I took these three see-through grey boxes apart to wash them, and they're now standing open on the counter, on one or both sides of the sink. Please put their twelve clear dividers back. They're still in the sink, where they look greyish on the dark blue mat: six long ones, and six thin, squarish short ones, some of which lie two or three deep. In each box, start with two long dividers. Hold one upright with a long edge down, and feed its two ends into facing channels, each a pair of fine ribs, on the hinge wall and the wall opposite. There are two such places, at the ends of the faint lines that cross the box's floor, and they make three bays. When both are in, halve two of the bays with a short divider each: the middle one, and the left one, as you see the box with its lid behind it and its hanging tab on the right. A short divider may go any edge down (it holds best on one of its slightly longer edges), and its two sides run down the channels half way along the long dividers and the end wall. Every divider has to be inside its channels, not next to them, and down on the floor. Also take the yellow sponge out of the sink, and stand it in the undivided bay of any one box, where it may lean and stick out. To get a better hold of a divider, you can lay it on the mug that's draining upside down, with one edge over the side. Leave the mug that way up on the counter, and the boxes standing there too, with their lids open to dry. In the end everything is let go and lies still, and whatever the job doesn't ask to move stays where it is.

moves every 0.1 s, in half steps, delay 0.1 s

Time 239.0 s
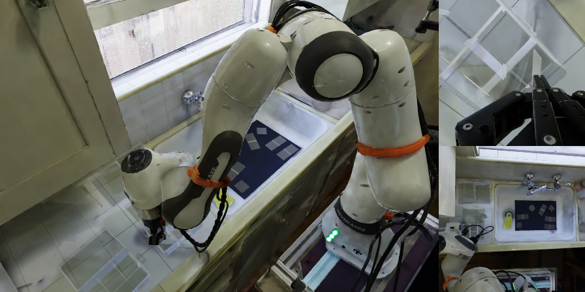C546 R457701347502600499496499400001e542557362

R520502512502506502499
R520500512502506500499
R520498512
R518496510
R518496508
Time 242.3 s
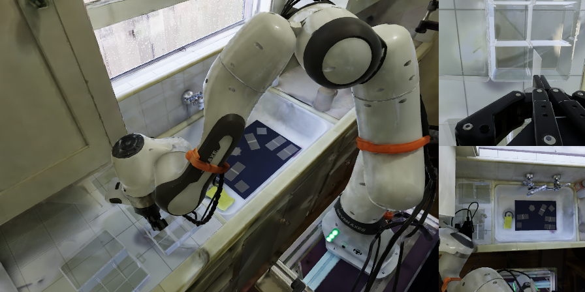C546 R453692350500600500570500428001e545555365

hold
hold
hold
hold
hold
hold
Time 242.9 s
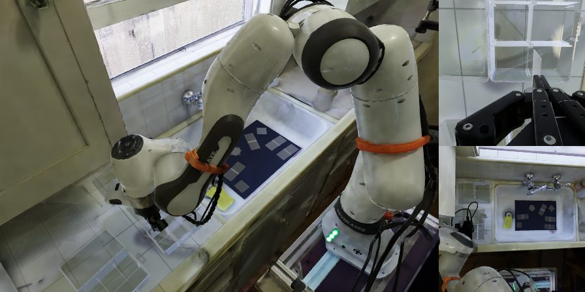C546 R453692350501600500570499429001e545555366

hold
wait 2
R502496496
R500492494
R504488490
R508486488
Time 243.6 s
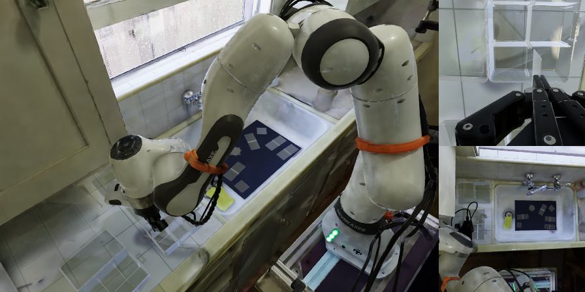C546 R453692349502600500571499429001e545555366

R508486490
R512486488
R514486488
R518486486
R522486485
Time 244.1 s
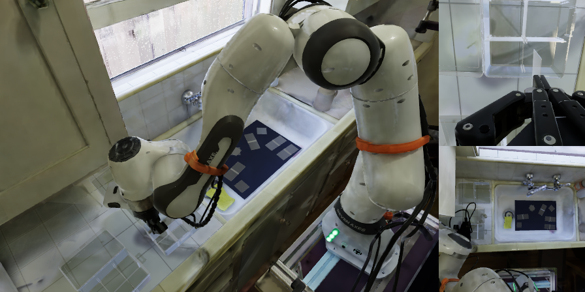C546 R453692347502600499571498430001e545555365

R522486489
R522488493
R520488496502506502499
R520488498502506502499
R520488498502506502499
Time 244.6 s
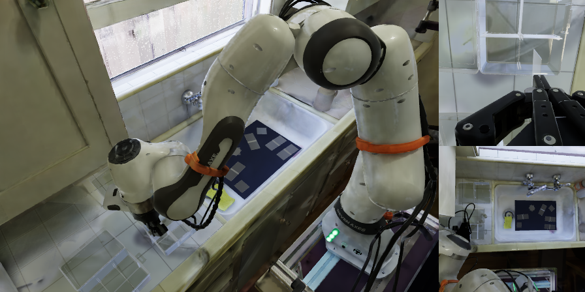C546 R453692345502600499572498431001e545555365

R518486498502506502499
R516488498502506502499
R510490498
R504494498
hold
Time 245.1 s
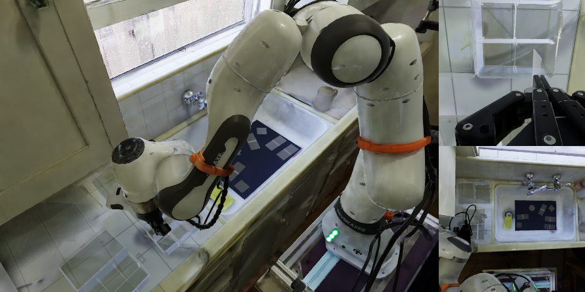C546 R456690345502600501570499429001e547553364

R496504500
R494506500
R496506500
R496504498
R496504498
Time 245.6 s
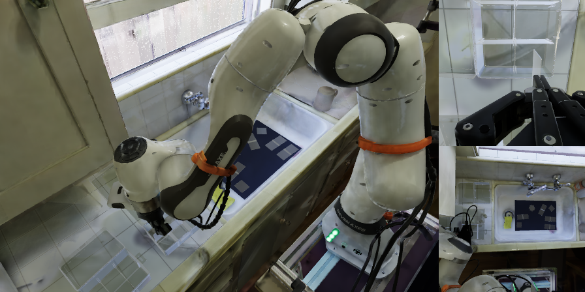C546 R456690345501600500570500428001e548553363

R496504498
R496504498
R496504498
R496504498
R496504498
R496502500
R496502500
R494500500
R494498500
R496498500
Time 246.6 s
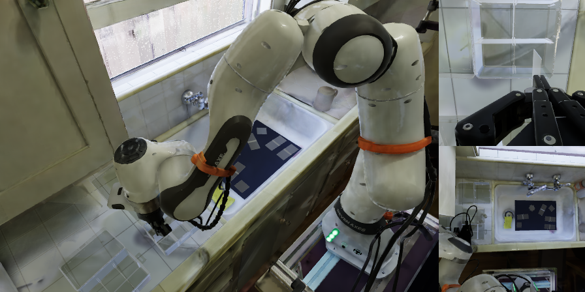C546 R456690345501600500570499428001e547553364

hold
hold
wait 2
R504502502500516498499
R504502502500532498499
R506502502500546500499
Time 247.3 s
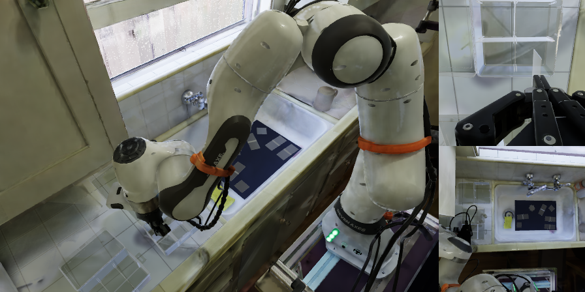C546 R455690345501600499567499425001e547553363

R506502502502554500499
R506502502502558500499
R506502502502560500499
R506500502502560502499
R506500504502560502499
